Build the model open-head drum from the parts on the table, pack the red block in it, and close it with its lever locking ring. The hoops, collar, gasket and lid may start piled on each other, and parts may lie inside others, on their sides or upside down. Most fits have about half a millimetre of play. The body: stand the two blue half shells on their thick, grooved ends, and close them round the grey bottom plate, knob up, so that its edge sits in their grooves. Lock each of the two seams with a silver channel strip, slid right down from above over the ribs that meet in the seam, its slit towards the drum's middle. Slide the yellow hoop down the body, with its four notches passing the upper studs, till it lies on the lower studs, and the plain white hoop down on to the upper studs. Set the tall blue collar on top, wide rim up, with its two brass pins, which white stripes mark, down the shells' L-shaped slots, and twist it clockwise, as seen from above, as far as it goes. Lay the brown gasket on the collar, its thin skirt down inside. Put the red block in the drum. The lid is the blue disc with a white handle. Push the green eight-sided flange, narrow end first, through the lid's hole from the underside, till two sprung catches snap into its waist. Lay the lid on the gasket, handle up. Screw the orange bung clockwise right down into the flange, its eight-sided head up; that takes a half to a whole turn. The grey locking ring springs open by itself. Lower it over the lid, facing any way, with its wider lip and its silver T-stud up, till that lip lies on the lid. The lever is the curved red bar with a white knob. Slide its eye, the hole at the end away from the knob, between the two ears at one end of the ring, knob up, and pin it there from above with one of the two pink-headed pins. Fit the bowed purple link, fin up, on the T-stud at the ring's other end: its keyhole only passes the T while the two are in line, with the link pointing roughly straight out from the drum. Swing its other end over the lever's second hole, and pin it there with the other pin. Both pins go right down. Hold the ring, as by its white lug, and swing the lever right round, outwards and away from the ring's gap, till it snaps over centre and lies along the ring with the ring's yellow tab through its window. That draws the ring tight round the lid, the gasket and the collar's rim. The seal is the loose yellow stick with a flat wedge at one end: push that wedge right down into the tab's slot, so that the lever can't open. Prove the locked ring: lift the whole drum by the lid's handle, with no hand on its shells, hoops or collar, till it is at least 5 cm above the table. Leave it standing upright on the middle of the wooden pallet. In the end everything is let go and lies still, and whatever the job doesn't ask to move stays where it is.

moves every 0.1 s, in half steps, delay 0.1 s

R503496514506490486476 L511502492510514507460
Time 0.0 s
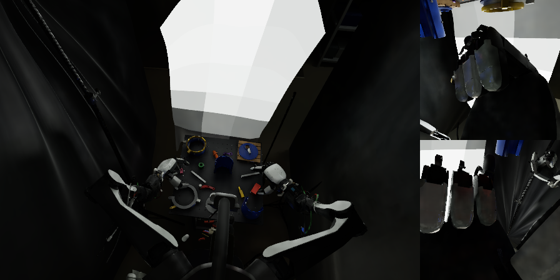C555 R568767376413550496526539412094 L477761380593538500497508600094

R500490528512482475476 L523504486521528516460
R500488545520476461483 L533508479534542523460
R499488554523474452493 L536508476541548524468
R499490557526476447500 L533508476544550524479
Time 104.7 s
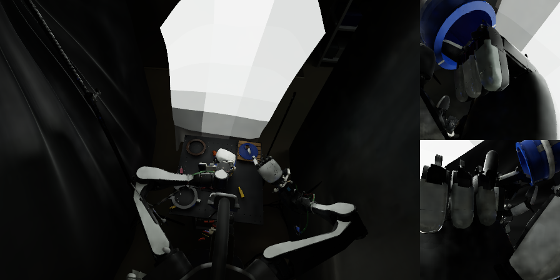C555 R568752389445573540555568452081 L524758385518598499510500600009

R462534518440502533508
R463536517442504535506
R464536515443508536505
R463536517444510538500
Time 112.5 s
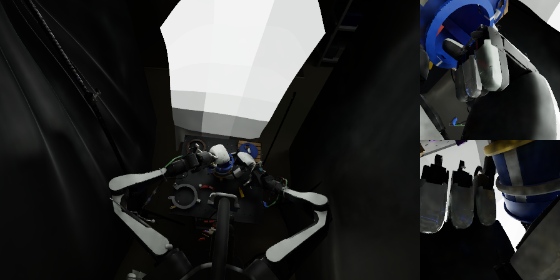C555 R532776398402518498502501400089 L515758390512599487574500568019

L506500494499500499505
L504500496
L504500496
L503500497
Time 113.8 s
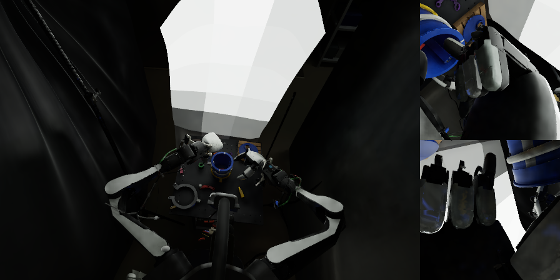C555 R546768393404527491507491401089 L504749403513599494559497580023

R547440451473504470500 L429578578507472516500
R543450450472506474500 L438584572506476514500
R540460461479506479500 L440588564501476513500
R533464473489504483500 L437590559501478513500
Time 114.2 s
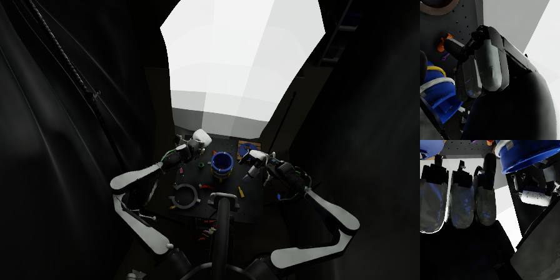C555 R551757383411542485503472404089 L490763418505600500542498591023

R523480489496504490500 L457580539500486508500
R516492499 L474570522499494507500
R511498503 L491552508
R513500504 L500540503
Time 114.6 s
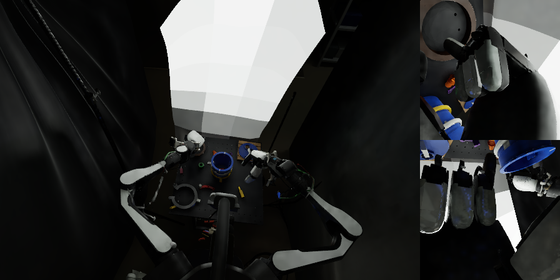C555 R552753380413547483501469405089 L482777425500600501533499594023

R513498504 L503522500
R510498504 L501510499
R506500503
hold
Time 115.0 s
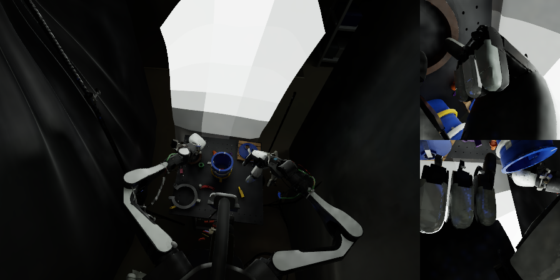C555 R553753380413547484500469405089 L484781424500600500535500594023

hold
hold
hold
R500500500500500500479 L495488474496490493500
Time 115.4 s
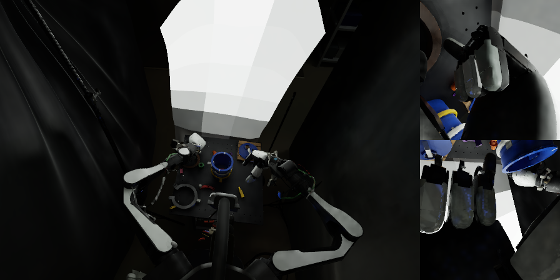C555 R554753380413547484500469405089 L484781424500600500535500594023

R500500500500500500479 L492474449493482487500
R500500500500500500485 L475458415495468480500
R500500500500500500494 L466448394499460476500
L463484413500468486500
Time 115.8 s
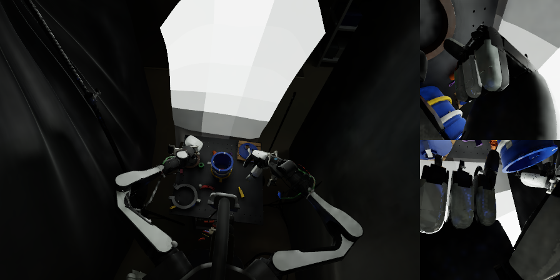C555 R554753380413547484500469405073 L482777414512599497519501598023

L467522440500478494500
L482542470500490500500
L494538489
L501522499
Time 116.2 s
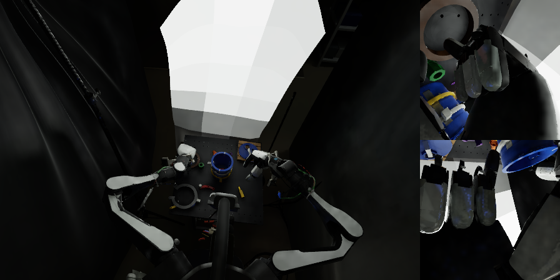C555 R554753380413547484500469405073 L476779404517598500504499600023

L507510499
L504502499
hold
hold
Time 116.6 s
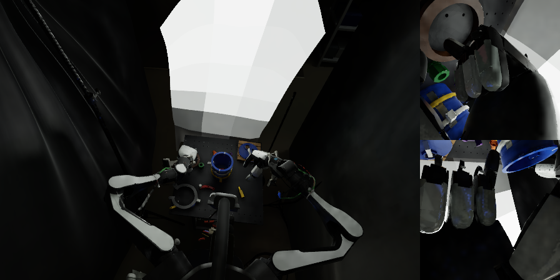C555 R554753380413547484500469405073 L477781404517599500505499600023

L504512496500496500500
L509522494500492500500
L509530494
L510528496
L506522497
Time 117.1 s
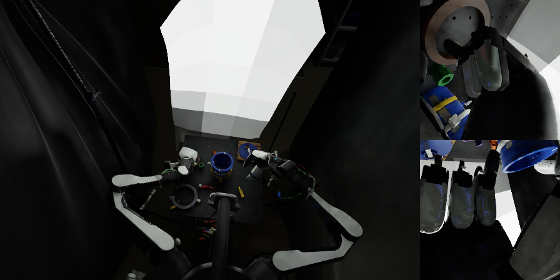C555 R554753380413547484500469405073 L478785403518598500502499600023

L503516500
L500508500
hold
hold
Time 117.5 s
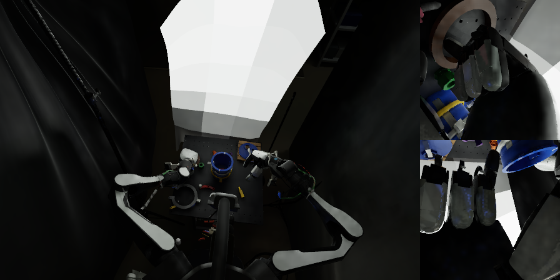C555 R554753380413547484500469405073 L479787403517598500502500600023

hold
L500500500500500500475
L500500500500500500474
L500500500500500500485
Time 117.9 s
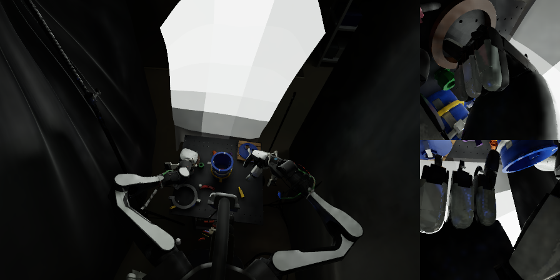C555 R554753380413547484500469405072 L479787403517598500502500600015

L500500500500500500494
L500500500500500500494
L500500500500500500494
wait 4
L503476500
L506452497499502499494
L509416497501500496494
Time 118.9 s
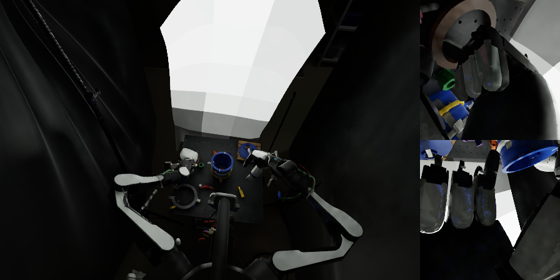C555 R554753380413547484500469405072 L479785403516599499502500600011

L510394493503498494494
L530382482501500493494
L546380472500502494494
L574388464497510494494
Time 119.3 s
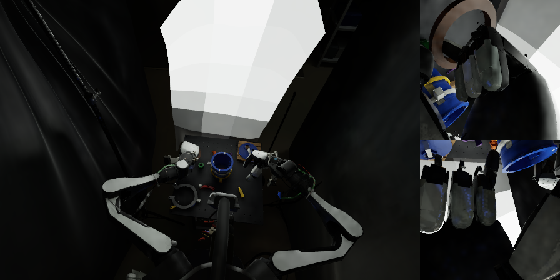C555 R554753380413547484500469405072 L481766401516599500503500600011

L591398458496518496494
L608408459497526497494
L616416462499528499494
L622450464500528500494
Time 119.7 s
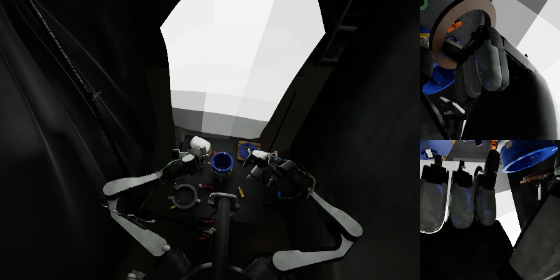C555 R554753380413547484500469405072 L496748394516599495514503599011

L626480466503528500494
L597518464501522501494
L567542465501514501494
L531544475501506501494
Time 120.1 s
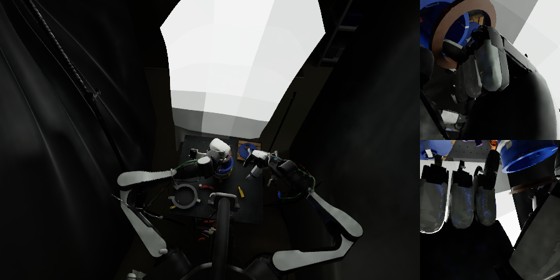C555 R554753380413547484500469405072 L516745388516598494529501596011

L516536482
L506522489
L504514493
L504506496
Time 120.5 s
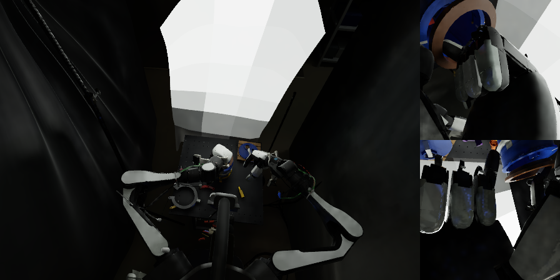C555 R554753380413547484500469405072 L518752385515599494529502596011

hold
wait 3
L500504494496500499494
L500508492494500497494
L499508493
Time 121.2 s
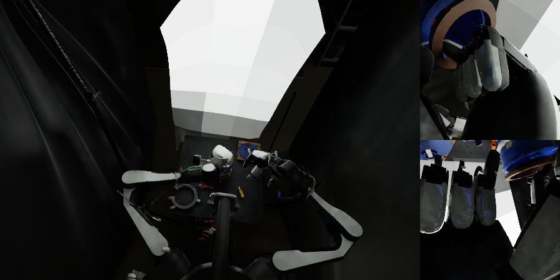C555 R554753380413547484500469405072 L519753385515599493529502596011

L497508500
L497508503
L499506507
L500504508
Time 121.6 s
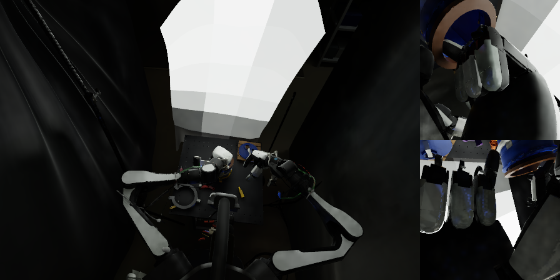C555 R554753380413547484500469405072 L519754384516598491530503595011

L500502506503498500494
L499504504
L499506499506500500494
L497508497507500499494
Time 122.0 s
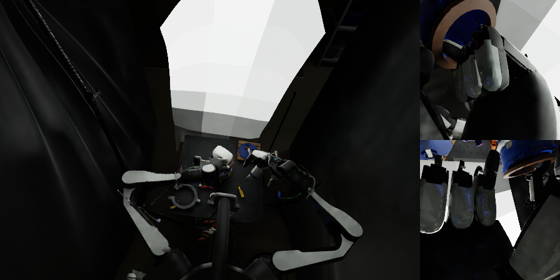C555 R554753380413547484500469405072 L519754385517598493529501596011

L499510496
L500512497
L501512496501502499494
L500508497
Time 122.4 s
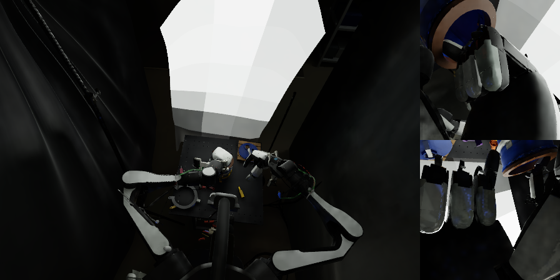C555 R554753380413547484500469405072 L519756385518598496529498596011

L499504499
hold
hold
L499502499499500501520
L499502499499500501520
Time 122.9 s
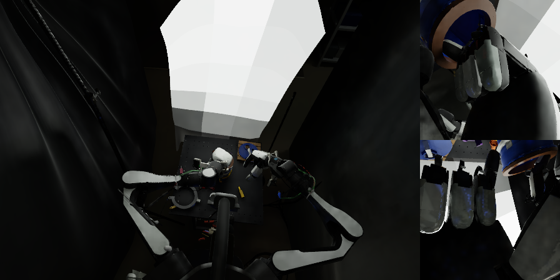C555 R554753380413547484500469405072 L519757385518598497529497596011

L500500500500500500515
L500500500500500500509
L500500500500500500507
L500500500500500500506
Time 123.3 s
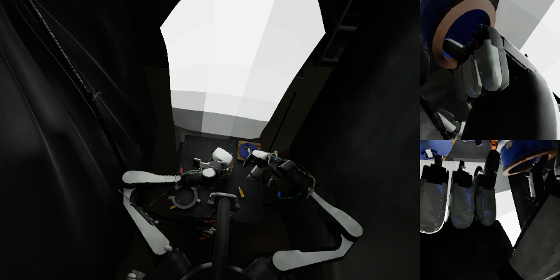C555 R554753380413547484500469405072 L519757385518598497530497595018

L500500500500500500505
L500500500500500500505
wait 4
R512506527492514497460 L496474501500498500526
R525512557483526491460 L490448504500498500526
R530524582476544481468 L460432522497486491521
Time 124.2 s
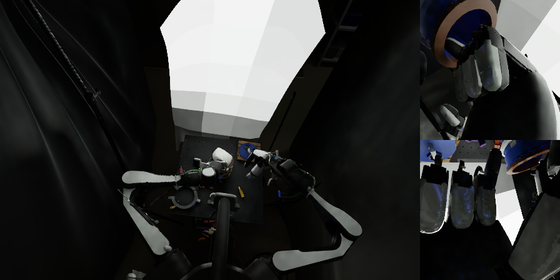C555 R556754383412547489494465406053 L519755384517598496530499595028

R519530596472558477485 L427434543493474484513
R510540591479562473495 L393490565492458477508
R502544585486566472500 L376542582492448472506
R503542578499564470500 L378580575493458484505
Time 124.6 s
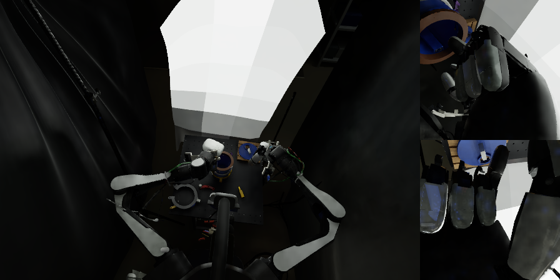C555 R562759401420557519451456425030 L509747392532595496514499599040

R505540574506564469500 L389586570500468497505
R515536575517560469500 L426568550504484504505
R520534578527558468500 L454554531503494509505
R509544567523540475500 L483528514501498504505
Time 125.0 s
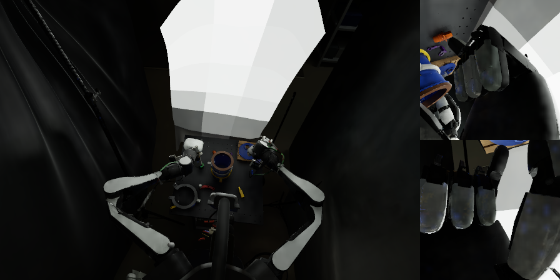C555 R567765417449565556415473454030 L490762404535594502494500600040

R495556552514522480500 L497510506500500503505
R483552534506508492500
R479542518
R483522508
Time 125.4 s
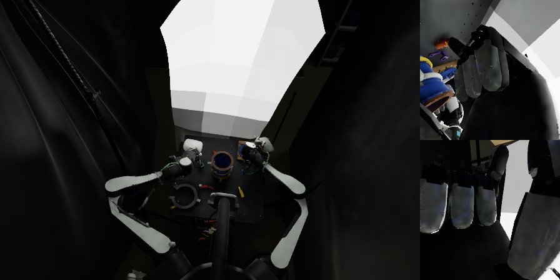C555 R568773426465563569407486466030 L489764404533594502494500600041

R491510503
R497504500
hold
hold
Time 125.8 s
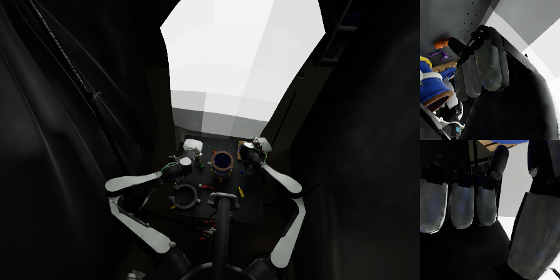C555 R567775427465563569407486466030 L490764404533594502494500600041

hold
R496510504
R491520508
R487526510
R486526508
R487520507
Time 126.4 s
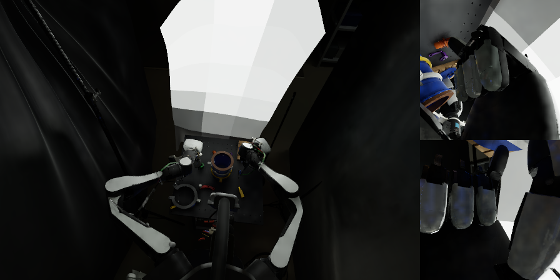C555 R566779428465563569407486466030 L490764404533594502494500600041

R491514506
R494508503
R497506500
R496506499
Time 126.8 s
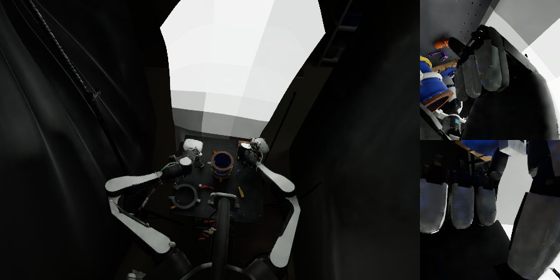C555 R565780429466563569407487466030 L490764404533594502494500600041

R496506499
R497506497
R497504497
R497504497
R499504499
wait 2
R497502497
R499502499499498501471
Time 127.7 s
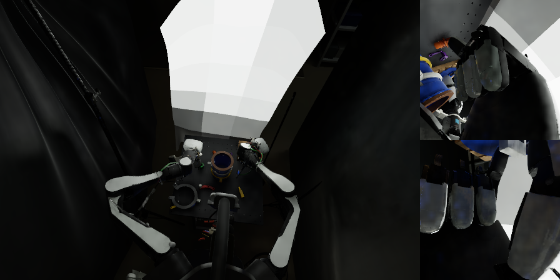C555 R565780430466563570407487466030 L490764404533594502494500600041

R501502499499500501471
R500500500500500500483
R503496500501502499495
R501496501500500500495
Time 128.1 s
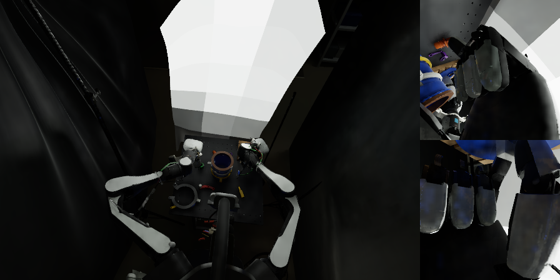C555 R565781429464563569407486465009 L490764404533594502494500600041

R503496500499500499495
R501496501
hold
hold
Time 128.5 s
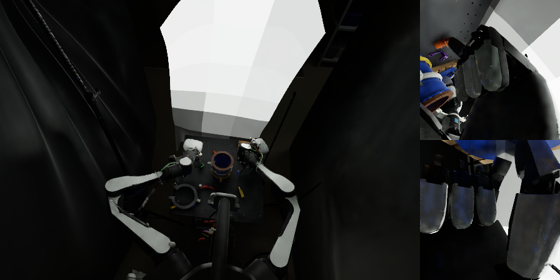C555 R565781429465564569407486465009 L490764404533594502494500600041

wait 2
R500472503 L507520501
R500446503 L517540503501502499500
R503428483494512517495 L520556500
R506416469488524534495 L518562496
